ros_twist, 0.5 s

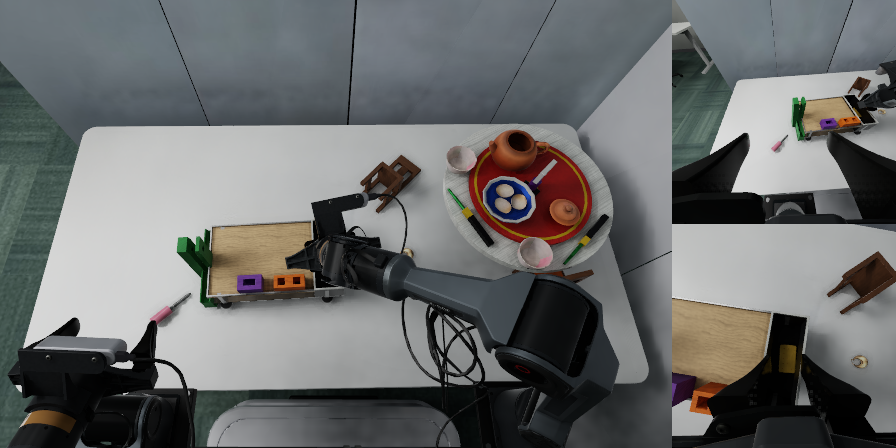R 284 13 100, 42 10 -90, 22 -97 0, 39. L 107 303 266, 84 -2 -54, -5 -100 -4, 100. Camera 2 12 837, 41 -2 -91, -1 -100 1

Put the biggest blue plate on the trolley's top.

right_twist: {linear: {x: 0.024, y: -0.036, z: 0.083}, angular: {x: 0.00, y: -0.04, z: -0.10}}
right_gripper: {position: 0.039}
left_twist: {linear: {x: 0.000, y: 0.000, z: 0.000}, angular: {x: 0.00, y: 0.00, z: 0.00}}
left_gripper: {position: 0.100}
